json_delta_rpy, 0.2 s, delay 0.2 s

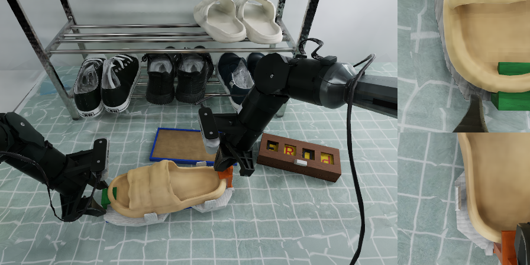R 304 -9 112, -7 37 -93, 99 16 -1, 0. L 262 243 58, 7 -34 -94, -98 -18 -1, 56. Camera 2 35 527, 69 0 -72, -1 -100 0

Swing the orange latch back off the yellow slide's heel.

{"left": {"grip": 0.00}}
